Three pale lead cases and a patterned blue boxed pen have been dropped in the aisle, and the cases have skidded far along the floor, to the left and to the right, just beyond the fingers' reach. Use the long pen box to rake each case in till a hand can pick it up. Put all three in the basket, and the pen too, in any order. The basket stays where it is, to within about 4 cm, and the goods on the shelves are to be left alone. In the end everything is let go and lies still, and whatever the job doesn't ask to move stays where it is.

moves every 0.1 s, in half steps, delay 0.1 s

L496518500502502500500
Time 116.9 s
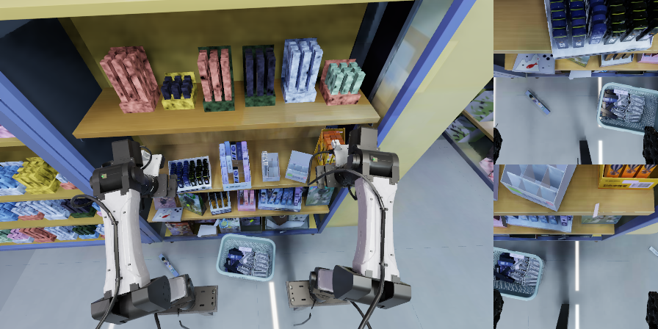C551 R565642344499589546600500503094 L426642337498589546600501504094

L492538499504502500500
L482570496508500501500
L472578496518496502500
L462594499524486502500
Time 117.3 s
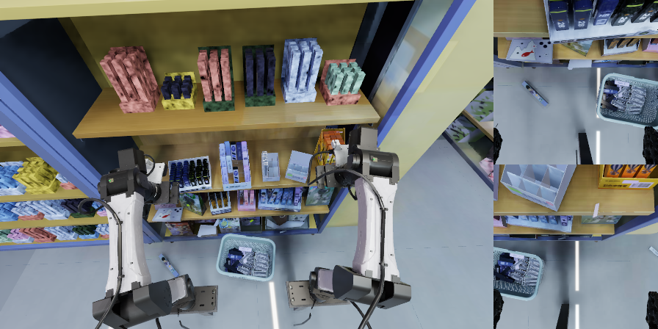C551 R565642344499589546600500503094 L425654334498591541600499506094

L455604506530480503500
L445614513529474509500
L434616516527472512500
L432616518525470512500
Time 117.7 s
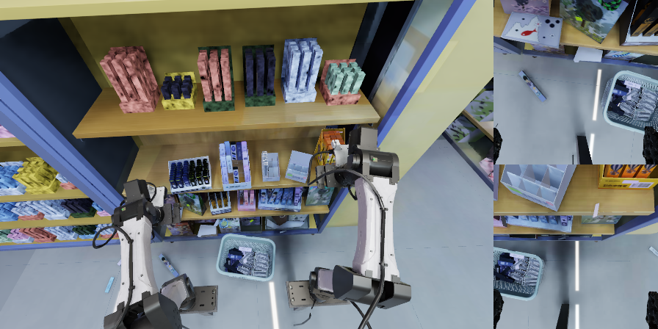C551 R565642344499589546600500503094 L420679328495591541599498516094

L428620518521470512500
L428620516519470512500
L426620516515470513500
L428620516511470511500
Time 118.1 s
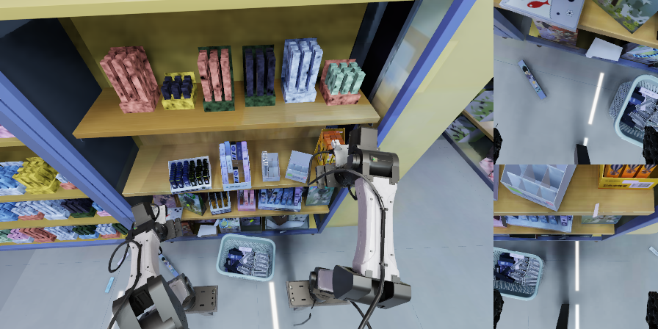C551 R565642344499589546600500503094 L414704324490591540596498529094

L427616514511470513500
L426608518511470513492
L426602518513470513492
L426598520513472515492
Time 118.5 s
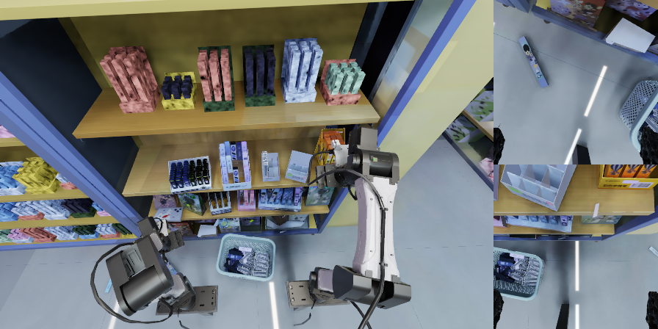C551 R565642344499589546600500503094 L409729320488594532591498541089

L426600518513472515500
L422602521515472517493
L418606523516470520495
L414610521520470522494
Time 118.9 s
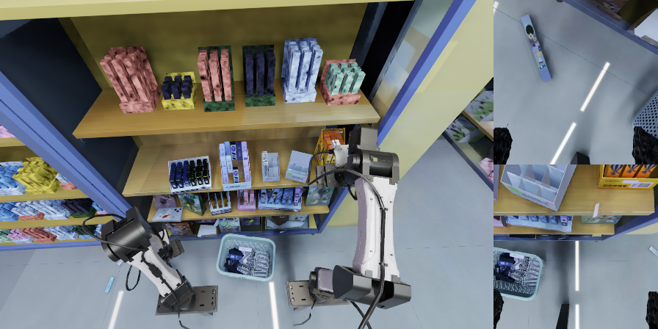C551 R565642344499589546600500503094 L405751316486596526585498552080

L408612520522470524500
L411616510524468526493
L416620501524468528495
L424622493526468528494
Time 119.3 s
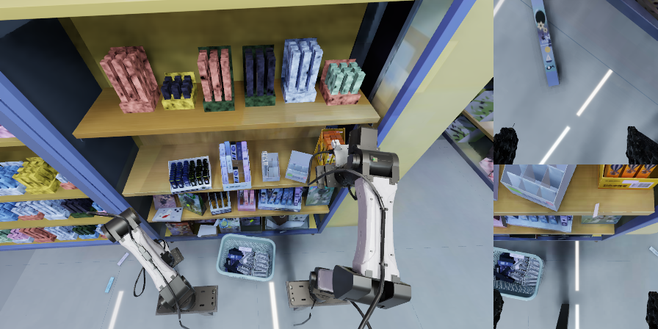C551 R565642344499589546600500503094 L398774313480595526578499563072

L429622490525470530500
L436608492522474528495
L444594499520480526500
L453564506514486521500
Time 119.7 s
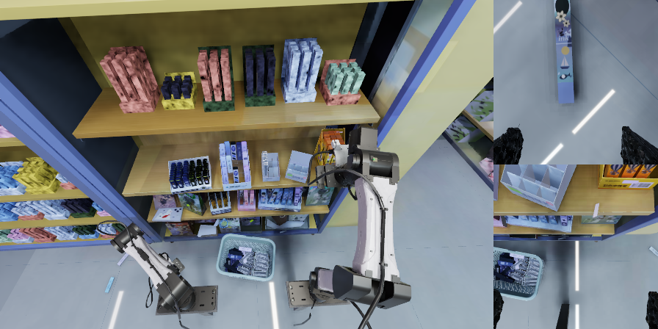C551 R565642344499589546600500503094 L393798309470591529569500572065

L463546505511490515500
L473520510507494509500
L477506514505498507500
L485498511504500504500
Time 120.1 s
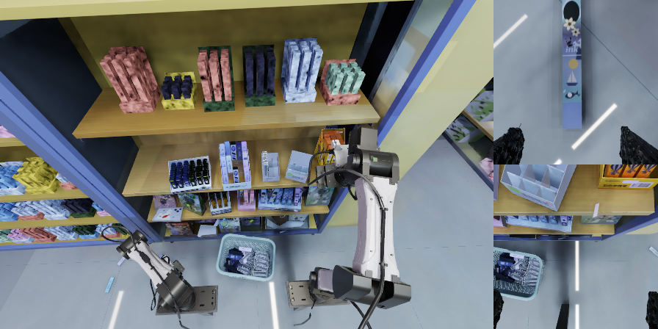C551 R565642344499589546600500503094 L389806310464588532567500574065

L492498505
L492498505
L492498503
L492498503
L492498503
L492498503
L492498503
L492498503
L494498503
L494498503
L494498501
L494498503
L494498501
L494498501
L494498501
L494498501
L494498501
L494498501
L496498502
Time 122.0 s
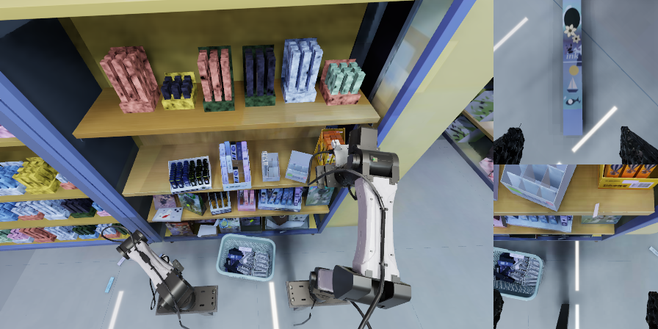C551 R565642344499589546600500503094 L388806311463587533567501574065

L496498502
L496498502
hold
L502528498500500500500
L505556494498500496500
L511586489498498496492
L520602478495498492492
L528596476493498489492
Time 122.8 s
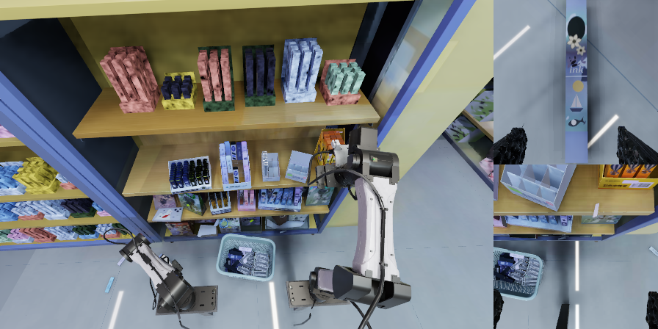C551 R565642344499589546600500503094 L384814313459584535566501575059

L530582479493498489500
L526564482493500489494
L525558484495500490500
L525536486495500492483
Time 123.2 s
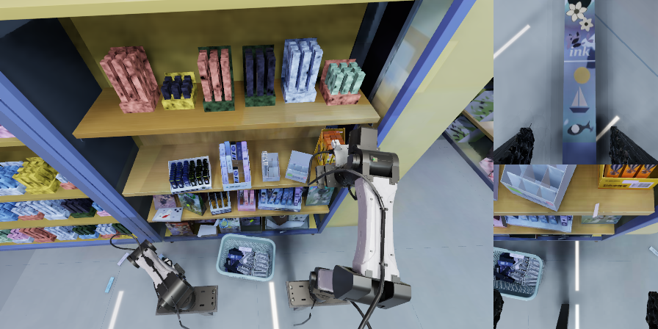C551 R565642344499589546600500503094 L385825312459584535566501575051

L525518488497502492485
L525510486495502492460
L525510488495502492464
L525510488495500492483
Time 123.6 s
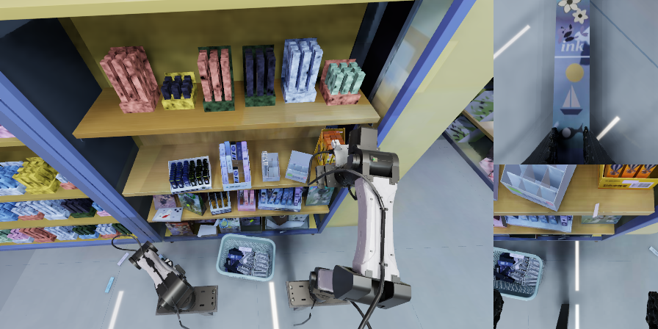C551 R565642344499589546600500503094 L385827312459584535566501575016

L525510488495500492486
L525510488495500492486
L525510488497502492486
L515482493499500494490
L506454499500500498490
L492424497499500494490
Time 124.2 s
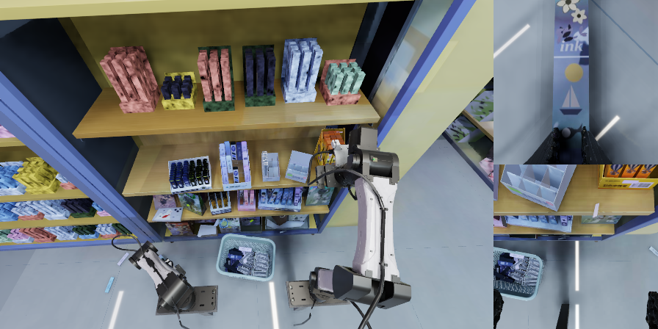C551 R565642344499589546600500503094 L386826311460585534566501575015

L465402509499498494490
L403386528504494502490
L368384539506492505490
L346402537504492502490
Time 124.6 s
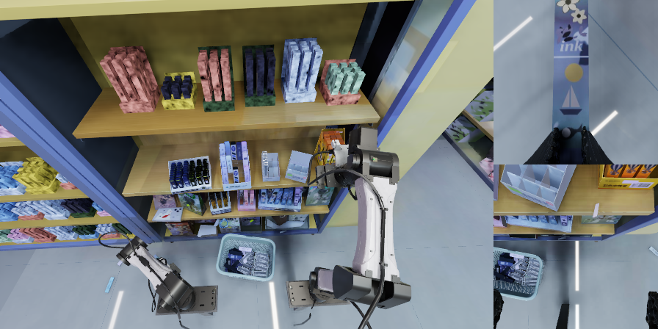C551 R565642344499589546600500503094 L379812311459586532562501578015

L345420532502492498490
L353448525499492494490
L357462524497492490490
L381508510492486481490
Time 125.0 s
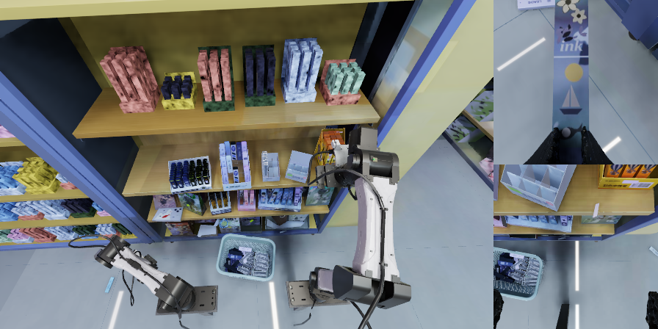C551 R565642344499589546600500503094 L352798316450581532556502583015

L400544495488480477490
L418566497490482477490
L449594491488482473490
L498610482487486469490
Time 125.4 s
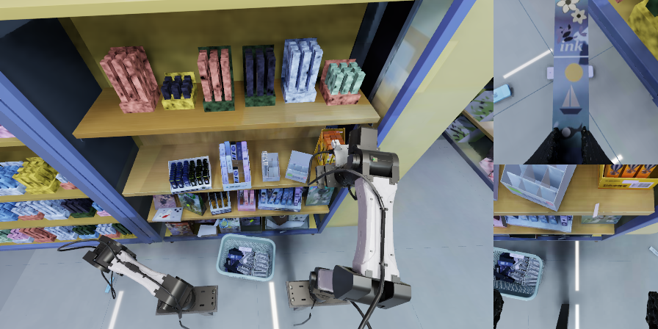C551 R565642344499589546600500503094 L321795323444578530549502587015

L520604480487490471490
L529564487490496477490
L522526498495500486490
L518508500497500492490
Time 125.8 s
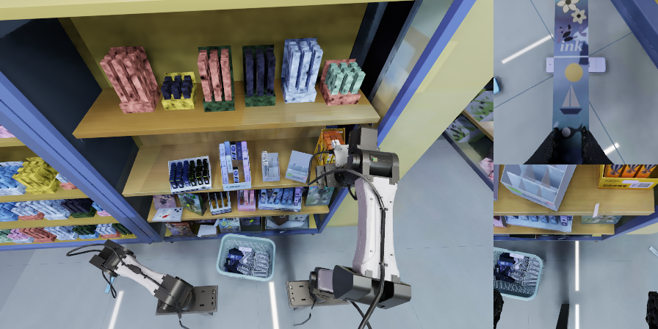C551 R565642344499589546600500503094 L320806322450583525547501588015

L512504501499500494490
L512504501499500494490
L512504501499500494490
L512504501499500494490
L512504501499500494490
L510502501
L508502501
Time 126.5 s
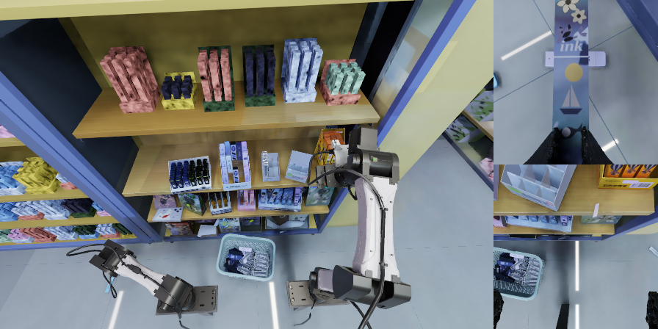C551 R565642344499589546600500503094 L321807322452584525547501588015

L506500503
L502496504
L502496504
L502496504
L502496504
L500496504
L499494506
L499494506
L499494506
L515530493493498487490
L532566481486496475490
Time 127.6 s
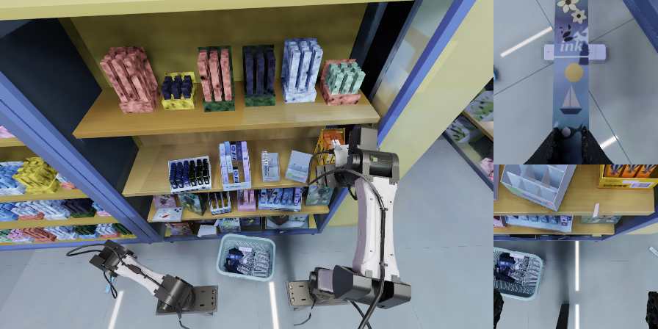C551 R565642344499589546600500503094 L322808321453585524547501588015

L536582483481496466490
L554598483478496458490
L569596474476496454490
L573586472476496456490
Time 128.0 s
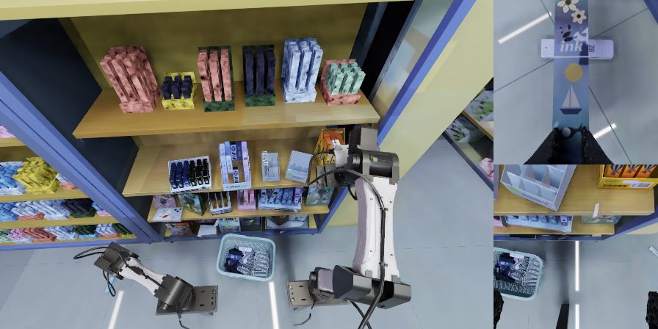C551 R565642344499589546600500503094 L320814322461590520546500589015

L558540483483496470490
L539498495489494487490
L559488491491490489490
L575484489493488489490
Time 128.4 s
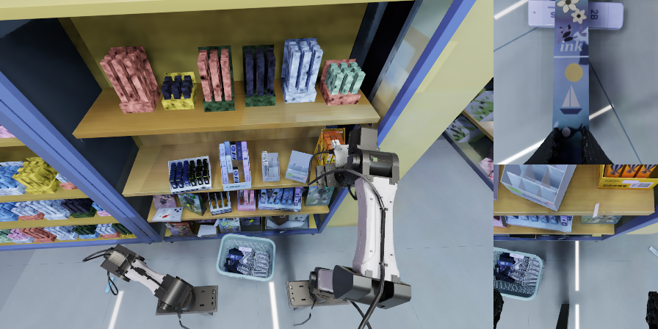C551 R565642344499589546600500503094 L325819321471595515544500590015

L590490484493486491490
L600496481493484493490
L602496479493484493490
L606496477493482491490
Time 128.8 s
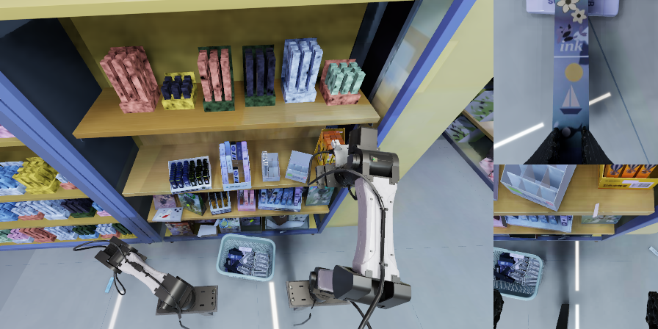C551 R565642344499589546600500503094 L340816318476597510538500592015

L605494471495486492490
L606494463493490489490
L606496459493494489490
L606496457493496489490
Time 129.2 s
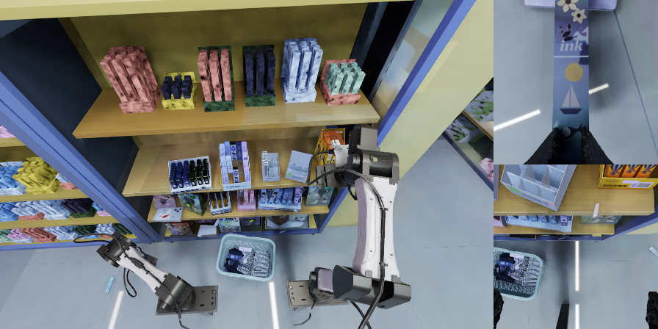C551 R565642344499589546600500503094 L357815314480598507533500594015

L612496464495498486490
L615494470499500484490
L599496475499500486490
L582498479499500488490
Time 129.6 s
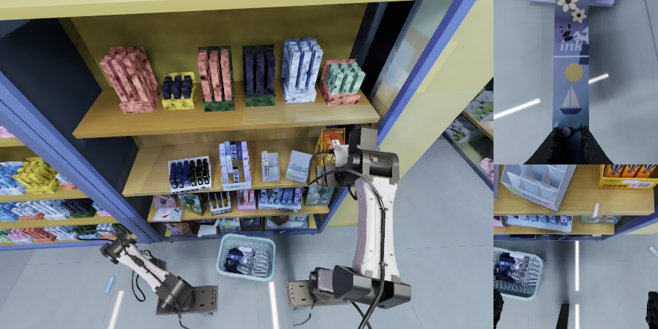C551 R565642344499589546600500503094 L373814308485599505532500595015

L553480489499500490490
L533460495501500492490
L503424490498500498490
L469398489497498508490
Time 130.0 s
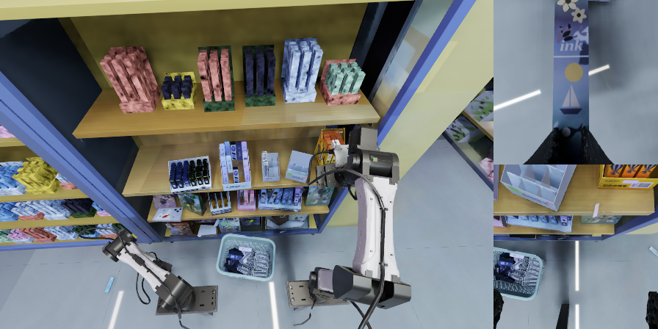C551 R565642344499589546600500503094 L381810304489599503532501595015

L410388492502494520490
L367394486505488531490
L350444467503484530490
L356486453498484528490
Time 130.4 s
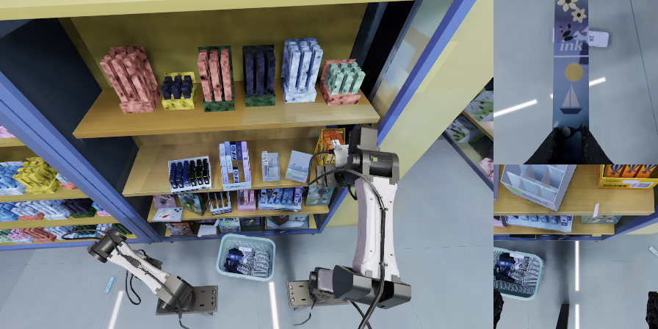C551 R565642344499589546600500503094 L369794304480598507526499596015

L351514455498486528490
L351528457495486530490
L363552456494486528490
L369564458494486528490
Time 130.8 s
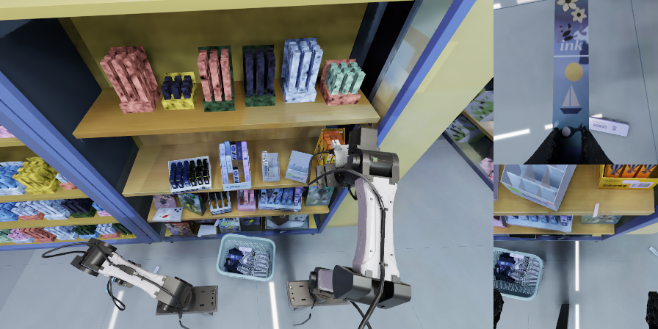C551 R565642344499589546600500503094 L341793300461592507515499599015

L397578463494484520490
L425586463495482512490
L458580470494486503490
L482574474492490497490
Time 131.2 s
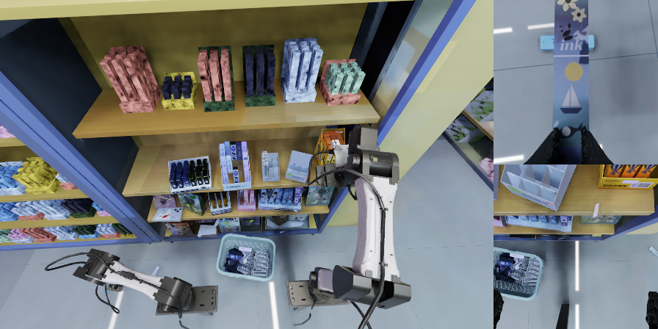C551 R565643344499589546600500503094 L322803297448586505508499600015

L491538487494496499490
L486506497498500504490
L488496497
L490496497
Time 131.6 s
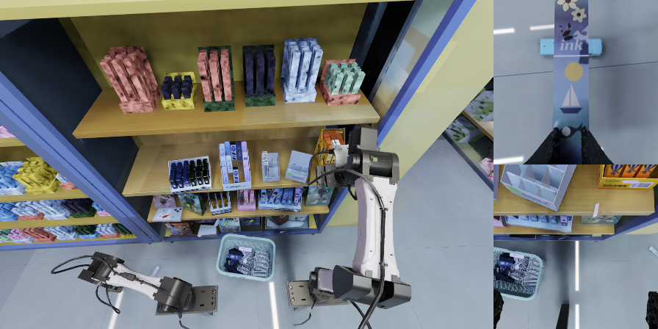C551 R565643344499589546600500503094 L319808297448585503507500600015

L490496497
L490496497
L490498497
L490496497
L490496497
L490498497
L490496497
L490496497
L490496497
L490496497
L490496497
L510520495499500486490
L531544493501500468490
L537554491500498456490
L555566487501496444490
L574574484500496436490
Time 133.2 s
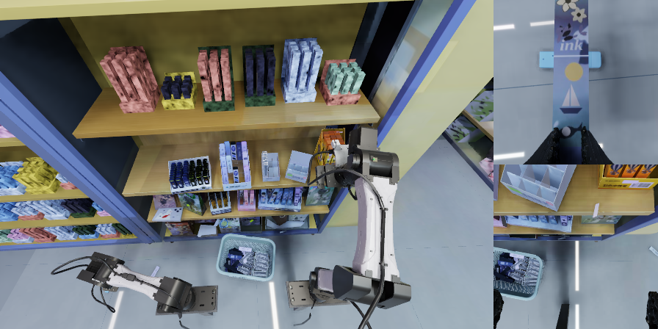C551 R565643344499589546600500503094 L314807297452588503506500600015

L584576485498496430490
L588568486498498434490
L594562486500498436490
L588530484500504452490
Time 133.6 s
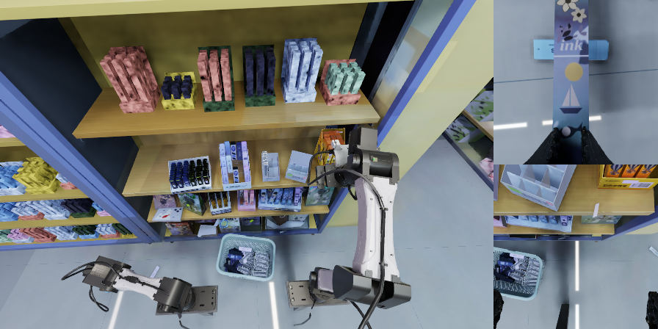C551 R565643344499589546600500503094 L313812297469595502506500600015

L571500486501510468490
L596494476500514474490
L584478477503518484490
L599482473505520486490
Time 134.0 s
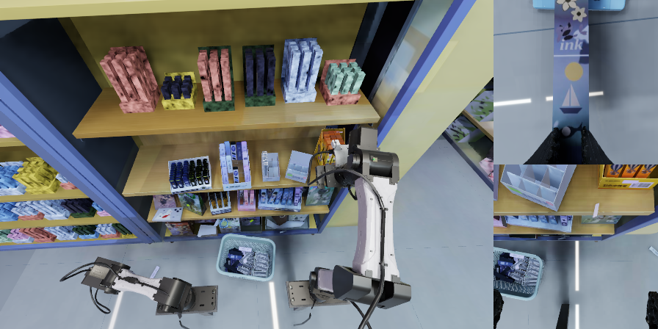C551 R565643344499589546600500503094 L324814294483599500508501600015

L601490471505522490490
L603492475505520492490
L606492477505518490490
L610492484505514488490
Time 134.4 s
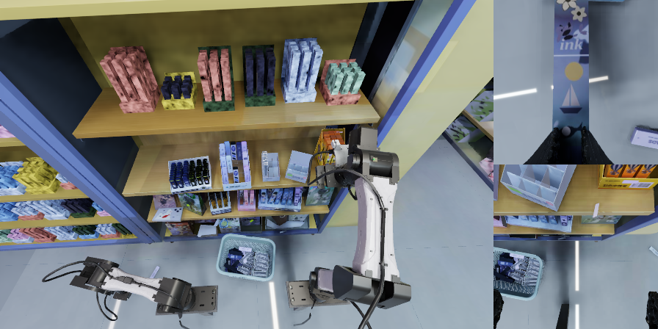C551 R565643344499589546600500503094 L341812288489599500516501599015

L616490486505510488490
L619490490505506486490
L621492495505502486490
L600492499505500488490
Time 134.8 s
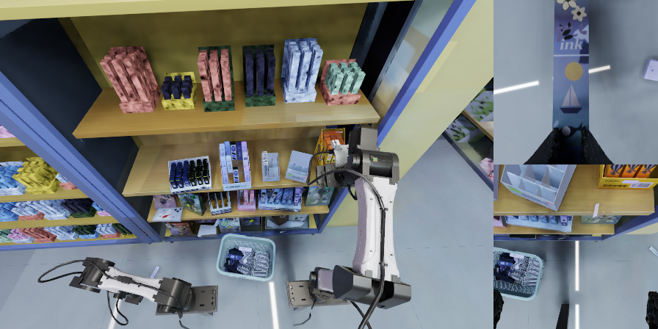C551 R565643344499589546600500503094 L357811284493600500519501598015

L584492501505500488490
L562472503505500486490
L552452503503500484490
L537416513505510490490
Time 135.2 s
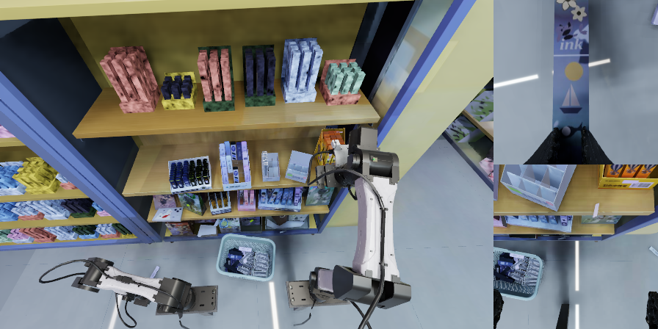C551 R565643344499589546600500503094 L370810282497600500519501598015

L522388526506522499490
L538380544508546505490
L559390559509568509490
L586412568511584507490
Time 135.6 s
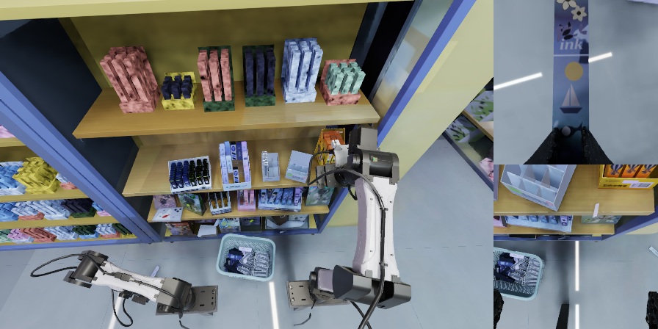C551 R565643344499589546600500503094 L375793284496600500529501596015

L596428569513590507490
L596436569515592507490
L590438574517594510490
R492520499502496500500 L587442578521594510490
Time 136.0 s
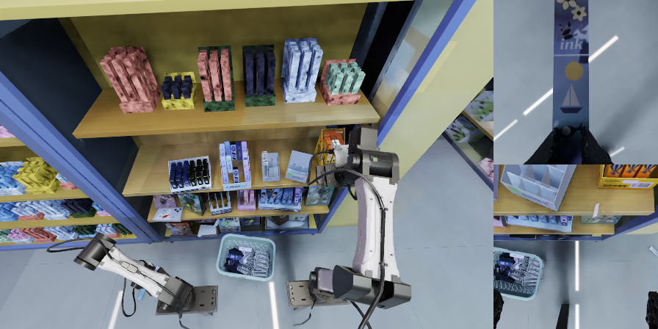C551 R565643344499589546600500503094 L392782292497600504567499574015

R482540496504494500500 L592446576521594508490
R465576491508474501500 L602450571522592506490
R449588487514454501500 L609452566522590504490
R439606489520432504500 L615456562522590500490
